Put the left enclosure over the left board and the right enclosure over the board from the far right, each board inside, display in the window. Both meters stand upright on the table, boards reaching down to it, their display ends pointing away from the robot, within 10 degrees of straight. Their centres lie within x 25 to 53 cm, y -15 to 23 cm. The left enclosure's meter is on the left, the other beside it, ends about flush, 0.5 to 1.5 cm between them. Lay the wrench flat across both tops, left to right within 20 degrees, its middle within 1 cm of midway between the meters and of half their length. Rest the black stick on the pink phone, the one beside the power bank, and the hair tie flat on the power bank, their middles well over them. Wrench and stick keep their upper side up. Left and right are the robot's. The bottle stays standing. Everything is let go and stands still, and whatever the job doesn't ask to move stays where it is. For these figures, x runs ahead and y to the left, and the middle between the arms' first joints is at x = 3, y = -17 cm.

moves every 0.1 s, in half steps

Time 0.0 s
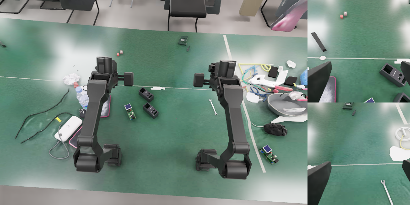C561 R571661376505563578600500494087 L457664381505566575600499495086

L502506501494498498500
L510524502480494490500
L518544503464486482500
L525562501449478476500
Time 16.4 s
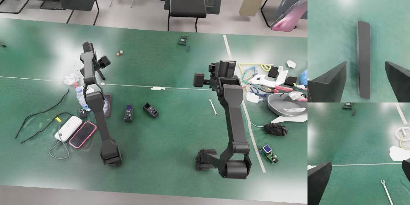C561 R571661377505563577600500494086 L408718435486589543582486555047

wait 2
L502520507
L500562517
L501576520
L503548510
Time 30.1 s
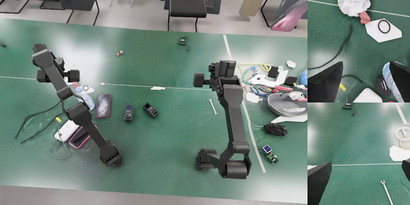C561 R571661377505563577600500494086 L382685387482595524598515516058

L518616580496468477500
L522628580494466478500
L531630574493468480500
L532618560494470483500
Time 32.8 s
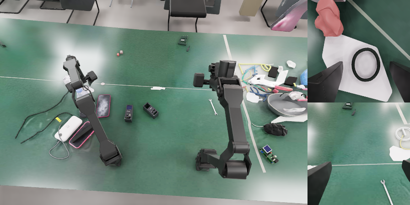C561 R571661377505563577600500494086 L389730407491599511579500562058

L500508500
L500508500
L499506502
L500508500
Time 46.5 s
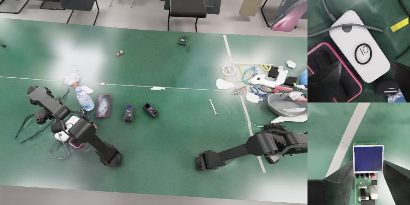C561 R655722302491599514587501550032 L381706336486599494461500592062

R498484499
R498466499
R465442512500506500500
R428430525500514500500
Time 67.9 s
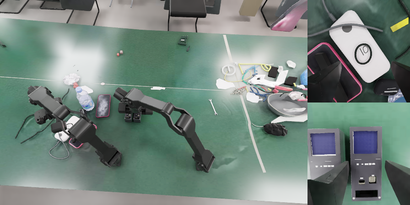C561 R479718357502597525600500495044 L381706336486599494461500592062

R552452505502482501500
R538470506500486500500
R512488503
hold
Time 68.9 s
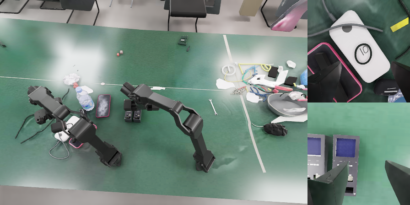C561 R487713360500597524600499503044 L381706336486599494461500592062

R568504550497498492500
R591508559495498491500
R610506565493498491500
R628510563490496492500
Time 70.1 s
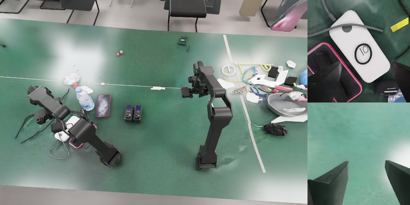C561 R570718381506600504599493512044 L381706336486599494461500592062

R628508464492494503500
R610506461494496504500
R592504463496496505500
R573502466497496503500
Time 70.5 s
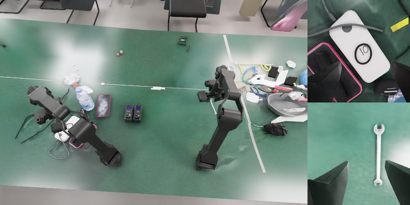C561 R591719374502600500599498515044 L381706336486599494461500592062

R551502473
R528502483499498502500
R511500494
hold
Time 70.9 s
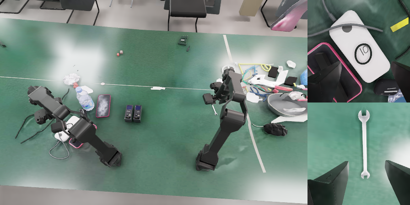C561 R596719371501600499599499516044 L381706336486599494461500592062

hold
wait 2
R500520504
R502558512500494500500
R502568512500492500500
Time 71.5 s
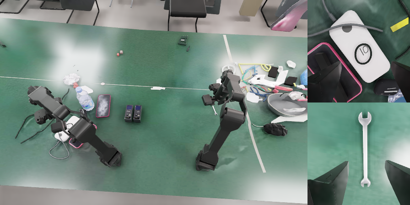C561 R596726372501600500598499518044 L381706336486599494461500592062

R500540504
R501508503
hold
hold
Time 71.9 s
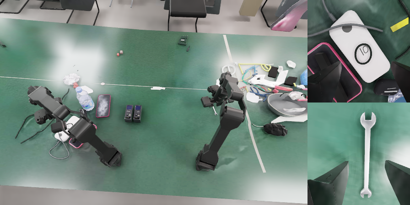C561 R596729372501600499598499520044 L381706336486599494461500592062

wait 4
R500502500500500500484
R500506500500500500484
R500510500
R500510500500500500507
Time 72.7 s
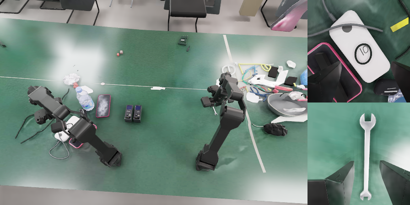C561 R596730372501600500598499520029 L381706336486599494461500592062

R499510497
R498510499
R500510500
R500510500
R500500500
R500500500
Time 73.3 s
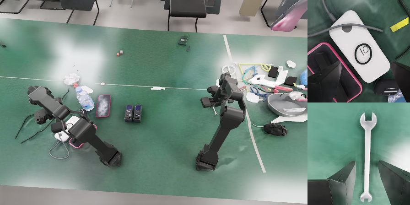C561 R596731372501600500598499520028 L381706336486599494461500592062

R499500502
hold
hold
R500500500502500501495
R500500500502500501495
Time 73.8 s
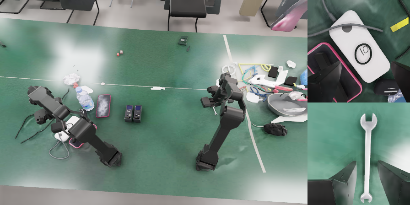C561 R596731372500600500598500520023 L381706336486599494461500592062

R498500499500500500492
R501500498500500500492
R500500500500500500492
R503500499500500500495
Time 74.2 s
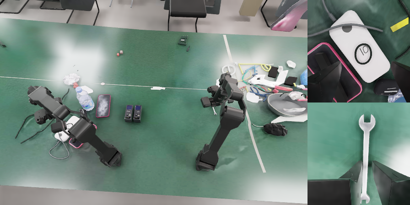C561 R596731373500600501598500520009 L381706336486599494461500592062

R498500499500500500495
R498500499500500500496
R500482500
R501464498
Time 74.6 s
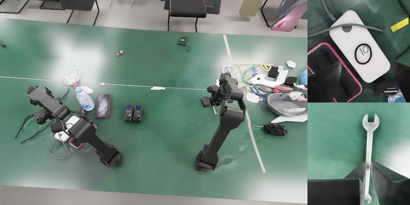C561 R596729373500600500598500520005 L381706336486599494461500592062

R468446498501488498506
R436440494500476500500
R419438492500468500500
R423436489500468500500
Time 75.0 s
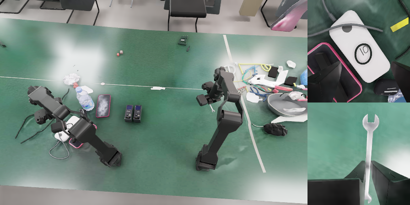C561 R584717371501600499594499535005 L381706336486599494461500592062

R454462493500482500500
R486486499
hold
hold
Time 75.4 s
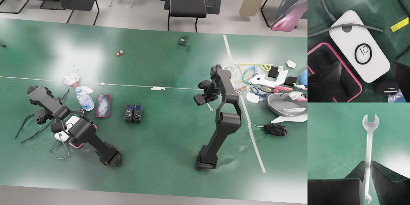C561 R581714370501600500592499540005 L381706336486599494461500592062

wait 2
R492500503500498500500
R474496516503492499500
R450494528501482498500
R422492540501474498500
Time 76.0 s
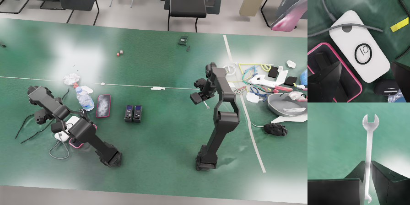C561 R574713374501600501588499548005 L381706336486599494461500592062

R394490546500466500500
R369490543501460498500
R346490536503456499500
R330492523503452499500
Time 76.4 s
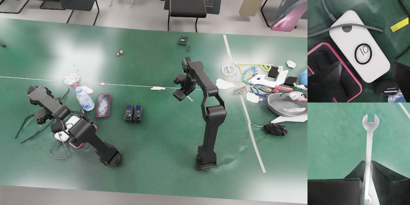C561 R546712382502600502571497571005 L381706336486599494461500592062

R317494508503450499500
R308496487501448498500
R307498465501450498500
R315502445503452499500
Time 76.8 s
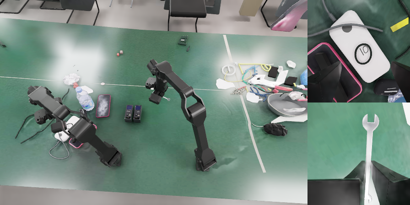C561 R508712378502600504541496591005 L381706336486599494461500592062

R329502431503454499500
R348504423503458499500
R372504422500462500500
R400504426500470500500
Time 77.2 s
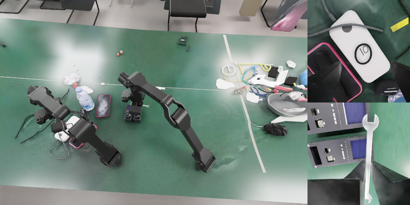C561 R479713363501600505514495599005 L381706336486599494461500592062

R428504444502478501500
R460504465500488500500
R486502486
hold
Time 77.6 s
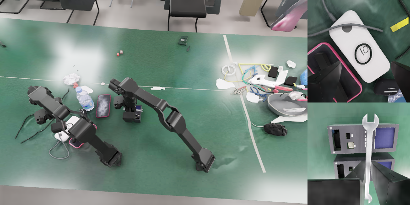C561 R472713357500600505506495600005 L381706336486599494461500592062

hold
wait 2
R497512501
R497534501
R499540502
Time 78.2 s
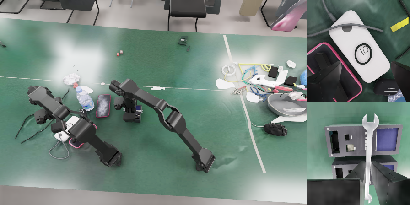C561 R472717357500600505506495600005 L381706336486599494461500592062

R500524500
R500506500
hold
hold
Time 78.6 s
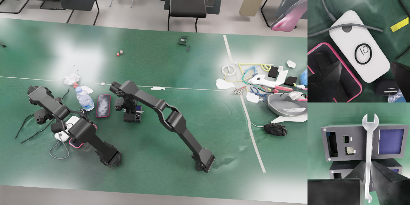C561 R472719357500600505506495600005 L381706336486599494461500592062

hold
R500500500500498500526
R500498500500500500526
R500500500500500500516
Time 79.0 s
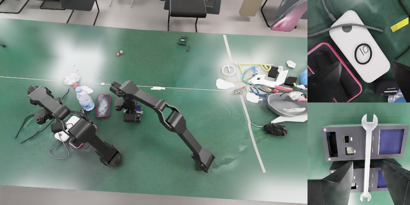C561 R472719357500600505506495600032 L381706336486599494461500592062

hold
R501482498
R501460498
R509444493501500503500
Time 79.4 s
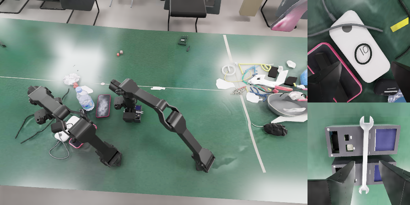C561 R472714357500600506506494600029 L381706336486599494461500592062

R516440487505500504500
R518438486506500507500
R521440485504500506500
R514464492
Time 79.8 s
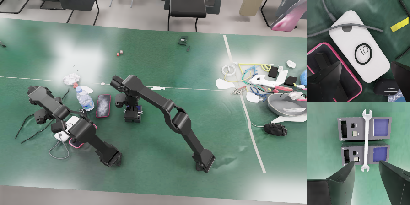C561 R475702355496600508506492599029 L381706336486599494461500592062

R505488498
hold
hold
hold
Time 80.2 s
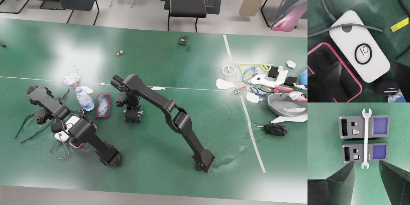C561 R476701354496600509506492599029 L381706336486599494461500592062

hold
hold
hold
hold
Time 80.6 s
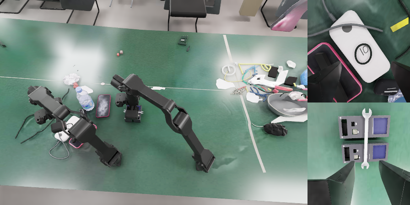C561 R476701354496600508506492599029 L381706336486599494461500592062

hold
hold
hold
hold
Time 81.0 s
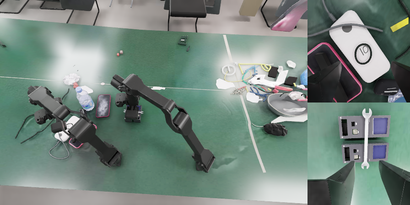C561 R476701354496600508506492599029 L381706336486599494461500592062

done
